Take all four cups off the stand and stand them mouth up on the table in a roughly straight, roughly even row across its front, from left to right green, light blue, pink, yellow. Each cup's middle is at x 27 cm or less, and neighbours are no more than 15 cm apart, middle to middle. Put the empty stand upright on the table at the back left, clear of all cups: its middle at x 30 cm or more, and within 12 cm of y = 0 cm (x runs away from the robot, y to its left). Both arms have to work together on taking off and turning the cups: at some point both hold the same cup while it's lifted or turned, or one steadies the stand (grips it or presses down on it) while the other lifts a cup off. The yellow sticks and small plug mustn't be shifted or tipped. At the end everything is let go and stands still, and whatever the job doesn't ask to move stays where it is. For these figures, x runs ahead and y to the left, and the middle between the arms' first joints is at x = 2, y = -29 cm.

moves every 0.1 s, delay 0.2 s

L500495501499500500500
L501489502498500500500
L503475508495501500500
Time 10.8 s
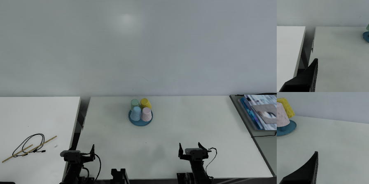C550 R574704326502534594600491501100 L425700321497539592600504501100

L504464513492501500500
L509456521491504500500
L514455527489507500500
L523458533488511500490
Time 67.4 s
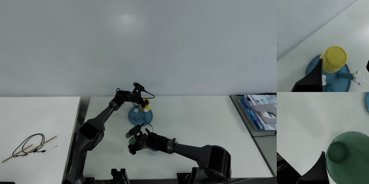C550 R496707324465590526575510565077 L510694397550576542570493429083

R500514502505493495490 L501503504503500501500
R501513501504494495490 L501502503
R500510501504495496490 L501502503
R500509501503496497490 L501502503
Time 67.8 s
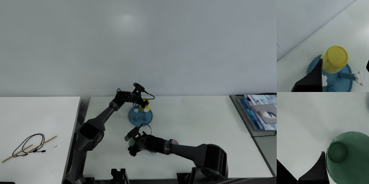C550 R497712324468591527571504570077 L510694397550576542570494428083

R500509501502497498490 L501502503
R501510501 L501502503
R501508500 L501502502
R501505500 L500502501
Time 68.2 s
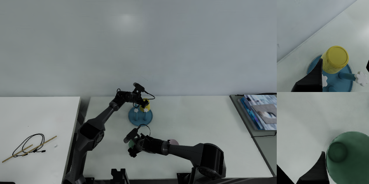C550 R496715324470591528568500573077 L510694397550575543570495428083

R501503501 L500502500
R501502501
hold
hold
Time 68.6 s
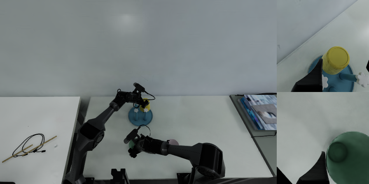C550 R497716324470591528568500573077 L510694397549575544570496428083

hold
hold
hold
hold
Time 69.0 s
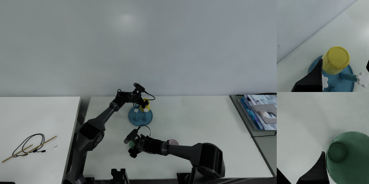C550 R497716324470591528567499574077 L510695397549575544570497428083

hold
R500503500 L502505502
R500505500 L504510504501500501500
R501509500 L508521508
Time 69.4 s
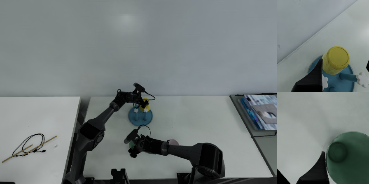C550 R497717325470591529567499574077 L510695397549575544570497428083

R502512499 L512530510502499502500
R502511499 L512532511
R502509500 L511528511
R500505500 L507518509
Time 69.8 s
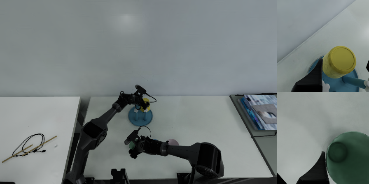C550 R497719324470591529567499574077 L512701399548576545570498428083

R500503500 L504513507
R500502500500500500514 L502510503
R501502500500500500511 L501509500
R501501500500500500507 L501508499
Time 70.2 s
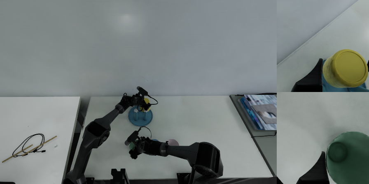C550 R497721324470591529567499574078 L515707402547574548570501429083

L500508499
L500508498
L500508498
R501501500500500500509 L500508498498501501460
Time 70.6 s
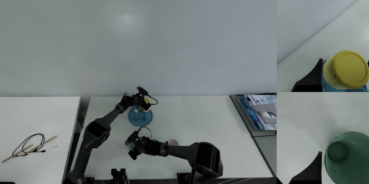C550 R497721324469591529567499574087 L515707402547574548570501429083

R501501500500500500509 L500508498498501501460
R500500500500500500505 L500508498498500501474
L500507498498500501481
L500508498498500501481
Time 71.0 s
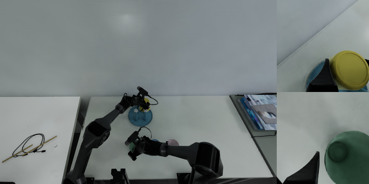C550 R498722324469591529567499574095 L515707402547574548570501429062

L500507498498500501481
R500496500 L500507498
R500493500 L500507498
R500479500 L500507498
R500465500 L500507498
R501452499499502501500 L500498498
R503447497498503502500 L500489499
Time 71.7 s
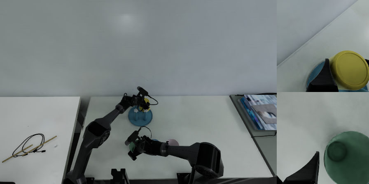C550 R498719324470591529567499574096 L515707402547574548570502428062

R508452496496507507500 L500473499
R513459496494510511500 L501457499
R515470499492513513500 L501446500
R516478502491514514500 L500442500500499498490
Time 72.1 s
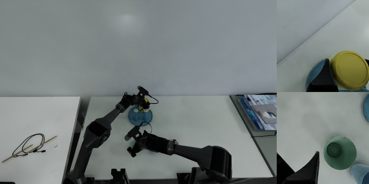C550 R497705324467590529570502572096 L515707402546576546570501428062

R513487501493511510500 L499455499
R513489504493511512500 L498460495495496495490
R513486508492513515500 L497461492491493491490
R514483511491515517500 L495464487487490488490
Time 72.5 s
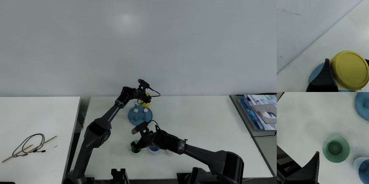C550 R502697325459587527579520558096 L516690403547576546570500429062

R513481511492515518500 L494465483486488485490
R513481511492515518500 L493471479484487484490
R513481512492515519500 L492474477483487483490
R513481512492516519500 L492480475483488483490
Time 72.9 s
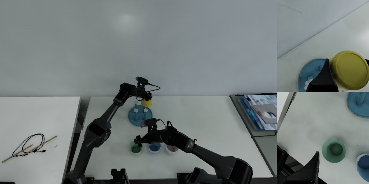C550 R507692328449582526583539540096 L516682398550577540577483438062

R513481513492516519500 L492483475483488483490
R513481513492516518500 L493484476485487482490
R513481512493515518500 L493483477485486482490
R513482510492515518500 L494482478486486482490
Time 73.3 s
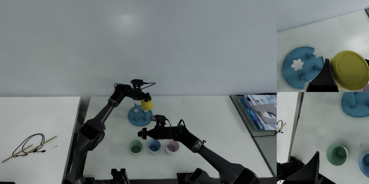C550 R511688332440575529580556522096 L514680390555577532580463453062

R513482509492515518500 L494481479486486482490
R513482509491514518500 L493482479486486482490
R513481509491514518500 L493483479486486482490
R513481508491514518500 L493483479485485482490
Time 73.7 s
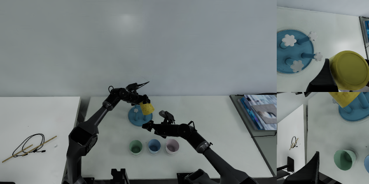C550 R515682338433565536570572500096 L512680381562573527578443474062

R513481508492514518500 L493483479485485482490
R513481509492515519500 L493483479485486482490
R513481509491515519500 L493483479486486482490
R513481509491515519500 L493484481486486483490
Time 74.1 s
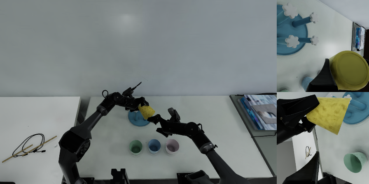C550 R521677343429555544551583479096 L510678371571567523568427501062

R511482508492513518500 L494484483487486484490
R507486504494509514500 L495485489491489487490
R506487503495508512500 L495486493492490488490
R505488502495508512500 L495486495492491489490
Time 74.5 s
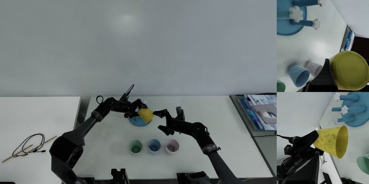C550 R526672348429546553530588463096 L509677363577559523555420523062

R505489502495508511500 L495487495492491489490
R504490501496506510500 L496487496494492491490
R504490502496508511500 L496488497493491490490
R504490502495510513500 L496487497491490488490
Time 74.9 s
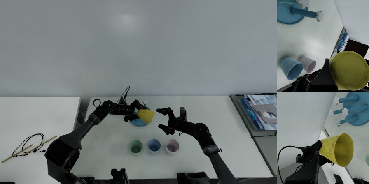C550 R528670350429542557516588455096 L508676360580555523545418536062

R504490503496510512500 L497488498491491488490
R504491503497508510500 L497488499489489487490
R503492502498506508500 L497488501488488486490
R501494500499504505500 L497488502488488486490
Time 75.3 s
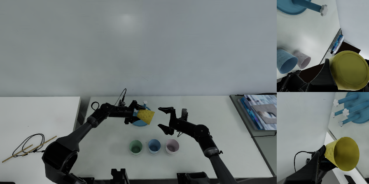C550 R529668350430538561503586449096 L508676358583550524535419547062

R501495500500503503500 L497488503490489487490
R500495499 L497488503494492491490
R500495499 L497488503498495494490
R499496498 L497489503500497497490
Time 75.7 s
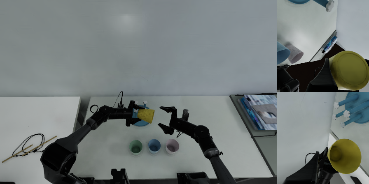C550 R531668352432537564496585447096 L508676357586543528518424563062

R499496498 L497489502501498497490
R498496498 L497489502502498498490
R498495498 L497490502502499498490
R499495498 L497490502502498498490
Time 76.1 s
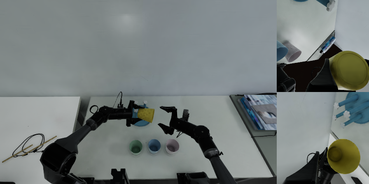C550 R531667352433536564495585447096 L508675358586542528515425565062

R499496498 L497490502502499498490
R499496498 L497490502502498498490
R498495498 L497490502502499498490
R498496498 L497490502502498498490
R499495498 L497490502502499498490
R499495498 L497490502502498498490
R499496498 L498490502502499498490
R498496498 L497490502502498498490
R498496498 L497490502502499498490
R498496498 L497490502502499498490
R499496498 L498490502502499498490
R499496498 L497490502502498498490
R499496498 L497490503502498498490
R499496498 L497490502502498498490
R499495498 L498490502502499498490
R498496498 L498490502502499498490
R498496497 L497490502502499498490
R498496498 L497490502502499498490
R498495498 L498490502502499498490
R498496498 L497490503502498498490
R495498499 L497490503502498498490
R491501501500500501500 L497490502502498498490
R481505504499501501500 L498490502502499498490
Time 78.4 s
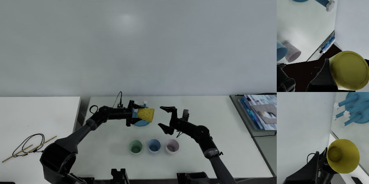C550 R531668352433536564495585447096 L508675358586542529515425565062

R474509507497502501500 L498490502502499498490
R472509510496502502500 L498490502502499498490
R472505511497502502500 L497490502502499498490
R477500509 L497490502502498498490
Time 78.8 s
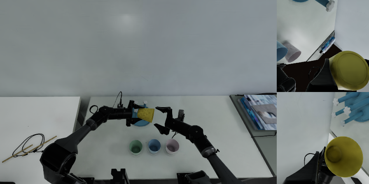C550 R524670352433538564496584446096 L508675358586542529515425565062

R483496508 L498490502502498498490
R490495505500501501495 L497490502502498498490
R494495504501501501495 L497490502502499498490
R497495502501500501465 L497490502502499498490
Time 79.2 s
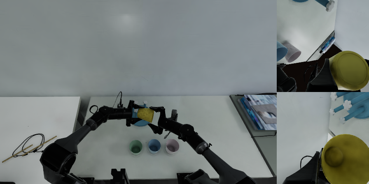C550 R517672354433540563495582443095 L508675358586542529515425565062

R498496501501500501468 L498490502502499498490
R498497500501499500481 L498489503502498498490
R498498500501499500482 L498489503502498498490
R498497500500499501482 L497489503502498497490
